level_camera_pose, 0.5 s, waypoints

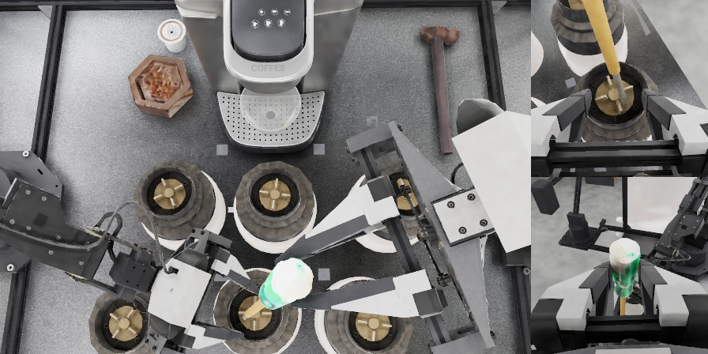R 17 344 22, -91 28 -31, -32 1 95, 24. L -41 640 0, 77 56 -29, -36 1 -93, 51. Camera 805, -2 96 27, 100 2 0
R504586256409528469468501595024 L490660250577556471464501407051

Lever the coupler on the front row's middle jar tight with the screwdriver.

R503588259409530471470501595000 L489662251576559472465501406050
